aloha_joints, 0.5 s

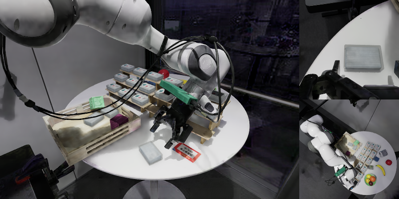R joints -15 52 -7 -69 1 77 -7, 512 -196 59, -68 18 -71, 23 97 2, 83. Camera 200 -490 453, 60 64 -49, 73 -69 -1
[-0.258, 0.910, -0.118, -1.202, 0.013, 1.337, -0.121, 0.99]

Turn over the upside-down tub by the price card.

[-0.256, 0.916, -0.112, -1.195, 0.007, 1.336, -0.100, 1.00]
